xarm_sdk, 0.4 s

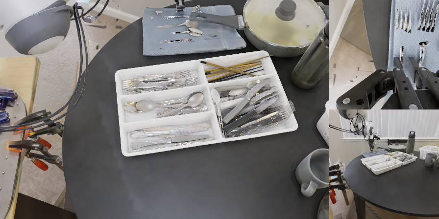R 611 544 42, 9 21 -97, 2 -98 -21, 17. Camera 517 -243 766, 1 45 -89, 100 -6 -2
arm.set_servo_cartesian([611.3, 543.6, 42.1, -168.1, -5.5, 0.1])
arm.set_gripper_position(162)

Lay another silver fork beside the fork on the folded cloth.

arm.set_servo_cartesian([560.3, 506.8, 105.1, -169.0, -3.9, -5.0])
arm.set_gripper_position(168)
